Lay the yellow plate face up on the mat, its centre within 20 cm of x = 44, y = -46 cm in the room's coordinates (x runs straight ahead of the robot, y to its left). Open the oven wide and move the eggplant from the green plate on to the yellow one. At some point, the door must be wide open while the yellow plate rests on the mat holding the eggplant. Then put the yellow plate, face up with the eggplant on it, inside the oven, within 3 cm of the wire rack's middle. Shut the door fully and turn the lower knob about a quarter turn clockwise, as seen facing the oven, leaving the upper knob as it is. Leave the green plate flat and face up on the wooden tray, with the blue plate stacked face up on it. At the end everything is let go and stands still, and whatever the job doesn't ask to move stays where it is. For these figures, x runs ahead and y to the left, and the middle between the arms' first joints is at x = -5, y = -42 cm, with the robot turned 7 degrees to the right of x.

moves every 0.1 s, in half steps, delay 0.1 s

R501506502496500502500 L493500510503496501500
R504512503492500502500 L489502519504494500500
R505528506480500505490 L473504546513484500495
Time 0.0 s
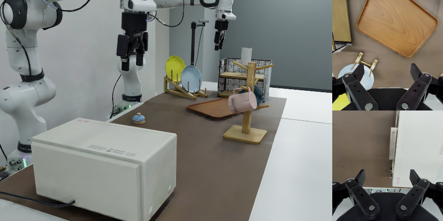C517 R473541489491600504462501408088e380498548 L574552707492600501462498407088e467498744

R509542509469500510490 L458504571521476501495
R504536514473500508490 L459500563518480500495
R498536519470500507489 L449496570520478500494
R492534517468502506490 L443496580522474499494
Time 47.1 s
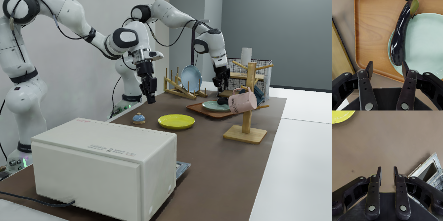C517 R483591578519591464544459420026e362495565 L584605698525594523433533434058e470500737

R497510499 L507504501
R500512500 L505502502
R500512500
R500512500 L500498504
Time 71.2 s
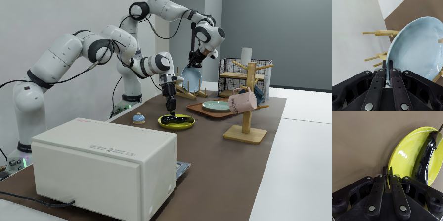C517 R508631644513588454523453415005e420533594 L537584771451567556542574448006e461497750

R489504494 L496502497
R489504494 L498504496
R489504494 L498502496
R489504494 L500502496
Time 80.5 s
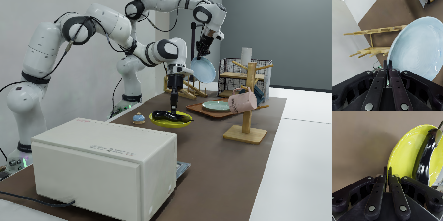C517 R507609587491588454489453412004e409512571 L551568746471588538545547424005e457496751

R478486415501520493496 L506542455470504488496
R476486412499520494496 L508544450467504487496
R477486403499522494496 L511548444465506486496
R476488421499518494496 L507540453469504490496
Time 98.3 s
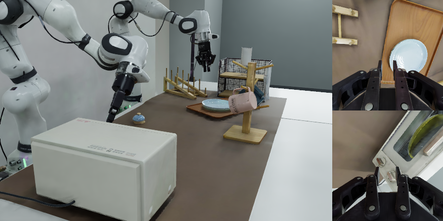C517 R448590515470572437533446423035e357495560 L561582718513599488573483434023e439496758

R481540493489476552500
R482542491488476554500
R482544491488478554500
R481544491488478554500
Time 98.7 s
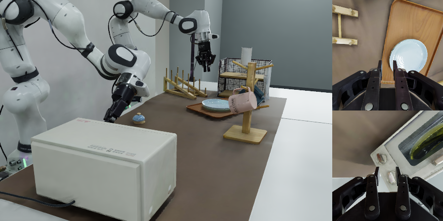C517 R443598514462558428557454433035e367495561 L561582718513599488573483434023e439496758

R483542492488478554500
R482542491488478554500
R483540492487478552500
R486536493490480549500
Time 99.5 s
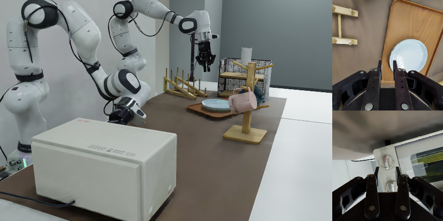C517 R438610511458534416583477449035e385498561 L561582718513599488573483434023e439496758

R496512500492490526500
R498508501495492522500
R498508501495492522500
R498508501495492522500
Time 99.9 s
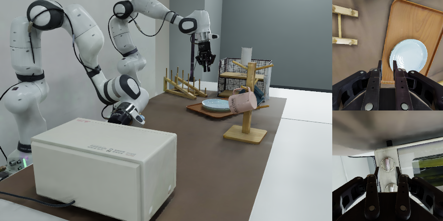C517 R436611510458530414586483452035e388500561 L561582718513599488573483434023e439496758

R500504500495494518500
R501502502495496513500
R504500503496498511500
R504496503497498508500
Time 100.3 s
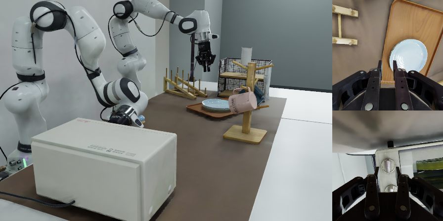C517 R436613510459527413588487455035e390500561 L561582718513599488573483434023e439496758

R506496504497498508500
R506496504497498508500
R506496504497498508500
R505496502497498508500
R505496502497498508500
R505498502499498507500
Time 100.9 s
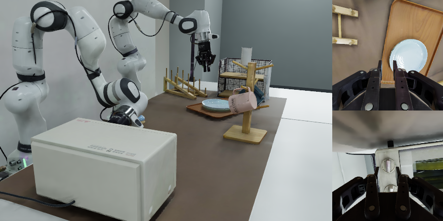C517 R436613510459526412589488455035e390501561 L561582718513599488573483434023e439496758

R505498502498500505500
R505498502
R505498502
R502500495
R498502486
R489508468
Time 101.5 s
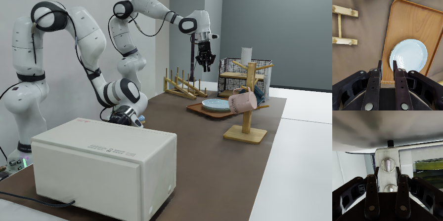C517 R436612510459525412589488456035e391501561 L561582718513599488573483434023e439496758

R480514452
R475516446
R475520446
R480518458
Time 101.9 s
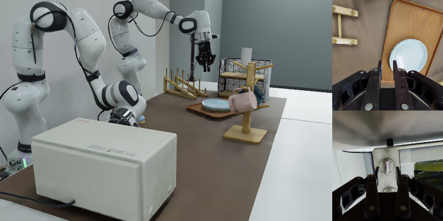C517 R433613503459523412589490456035e391501560 L561582718513599488573483434023e439496758

R485516472
R491512485
R495508489
R497508493
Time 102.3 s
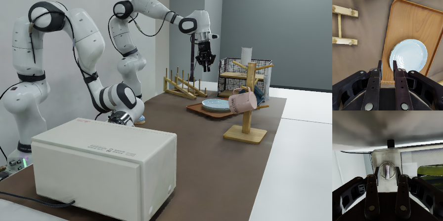C517 R432614501459523412589490456035e391501559 L561582718513599488573483434023e439496758

R497508493
R497508493503500496465
R497508493503500496465
R497506493503500496466
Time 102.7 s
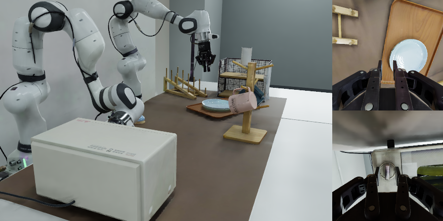C517 R432614501459523412589490456025e391501559 L561582718513599488573483434023e439496758

R497506493501500497483
R498506492503500496489
R498506492503500496489
R498506492503500496489
R498506492
R498506492
R498506492
R498506492
R498506492493506477490
R498506492483512455490
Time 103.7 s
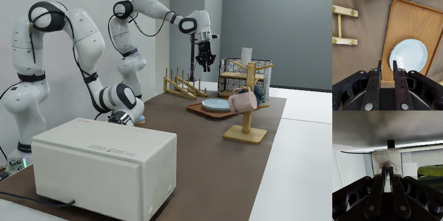C517 R432614501459523412589489456011e391501559 L561582718513599488573483434023e439496758

R498506492468520422490
R498506492457526399490
R497506493449532382490
R497506493445534373490
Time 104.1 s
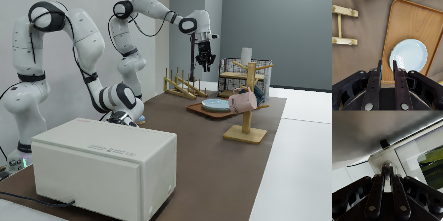C517 R432614501459523411568442454011e391501559 L561582718513599488573483434023e439496758

R497506493444536372490
R495506494444536372490
R495506494453532390490
R495508494461528408490
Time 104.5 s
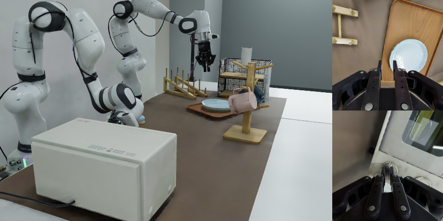C517 R432614500460523411516406469012e391501559 L561582718513599488573483434023e439496758

R495508494473520433490
R495508494482516451490
R495510494491510471490
R495510494496508482490
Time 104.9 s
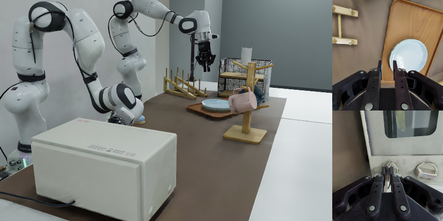C517 R432614500460522411482403484012e391501559 L561582718513599488573483434023e439496758

R495510494499506489490
R495510494501506493490
R495510494502504495490
R495510494502504495490
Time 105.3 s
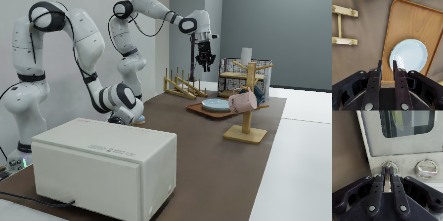C517 R432614500460522411478403485012e391501559 L561582718513599488573483434023e439496758

R495510494502504495490
R495510494502504495490
R495510494502504495490
R495510494502504495490
R495510494502504495490
R495510494502504495514
R495510494502504495510
R495510494502504495510
R496508495502504495500
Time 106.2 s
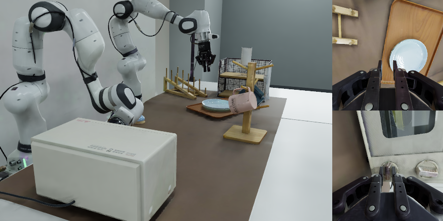C517 R432614500460523411478404485021e391501559 L561582718513599488573483434023e439496758

R496504500
R497502504
R497500504
R497500504
R497500504
R497500504
R497500504
R501498513499502498507
R506496522500500500507
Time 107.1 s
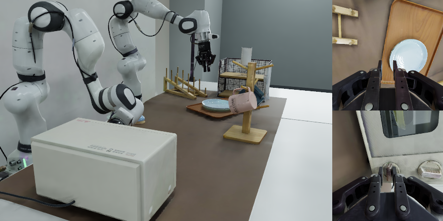C517 R432615499459524412476404485022e391501559 L561582718513599488573483434023e439496758

R517488545500500500507
R526480565
R533456584
R540432594
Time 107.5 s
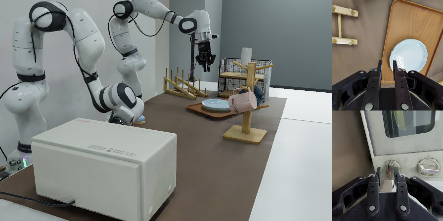C517 R434615504461524411476404485029e391501560 L561582718513599488573483434023e439496758

R540404594501506502500
R536384591504506503500
R526394574506506504500
R516412559506506504500
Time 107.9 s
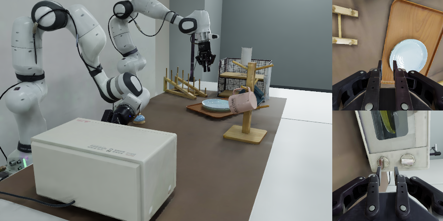C517 R441601517461523411474404487029e388500564 L561582718513599488573483434023e439496758

R504444538506506504500
R497468526504506505500
R493484519505504506500
R492488517505504506500
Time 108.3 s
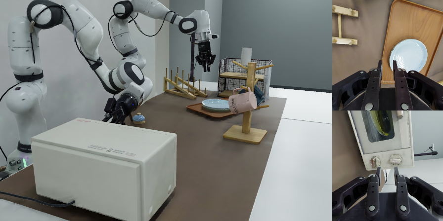C517 R443596520462524411473405486029e384498564 L561582718513599488573483434023e439496758

R492488517505504506500
R492488517505504506500
R492488517505504506500
R492488517505504506500
R492488517505504506500
R492488517505504506500
R494488516504504505500
R498490510
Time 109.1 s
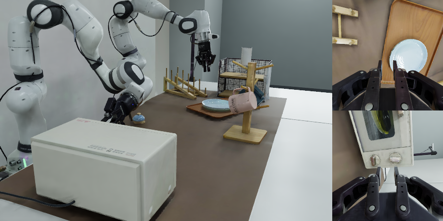C517 R442595521460524411475404485029e384498564 L561582718513599488573483434023e439496758

R500494504
hold
hold
hold
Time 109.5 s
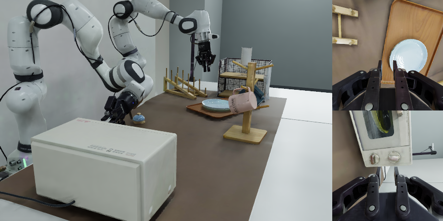C517 R442594522460524412476404484029e384498565 L561582718513599488573483434023e439496758

hold
hold
hold
hold
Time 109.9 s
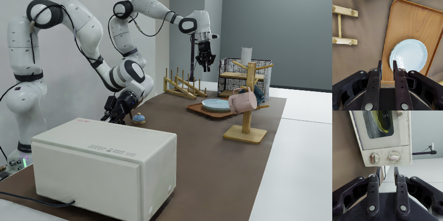C517 R442594522459525412476404484029e384498564 L561582718513599488573483434023e439496758

done
